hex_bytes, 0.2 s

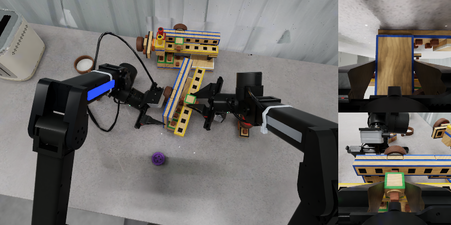R 72 622 287, -82 50 28, 33 0 95, 31. L -11 690 267, 82 50 -28, 32 1 95, 63. Camera 757, 0 93 37, 100 0 0

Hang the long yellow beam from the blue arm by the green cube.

80C80180D800800800FFF800800800800800800C18
